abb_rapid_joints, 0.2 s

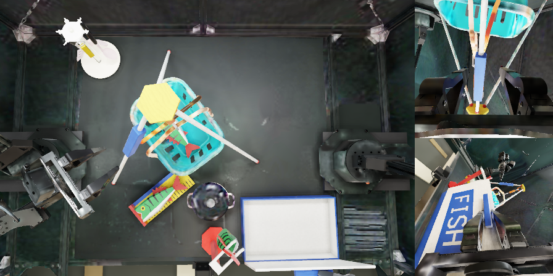R joints 91 12 27 -67 102 64, -273 -286 216, 38 91 -18, 40 2 92, 15. L joints -55 -39 54 72 85 -109, 1 213 285, 55 -77 -32, 79 61 -10, 44. Camera -1 3 888, 9 -1 -100, 0 -100 1
T_ROB_R: MoveAbsJ [91.0,12.4,26.8,-67.4,101.8,63.7], vmax, fine, tool0;
T_ROB_R: g_MoveTo 15.4;
T_ROB_L: MoveAbsJ [-54.8,-38.8,54.0,72.3,84.7,-108.7], vmax, fine, tool0;
T_ROB_L: g_MoveTo 43.9;

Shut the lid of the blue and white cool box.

T_ROB_R: MoveAbsJ [90.2,5.3,34.9,-63.8,96.5,74.1], vmax, fine, tool0;
T_ROB_R: g_MoveTo 12.9;
T_ROB_L: g_MoveTo 44.3;
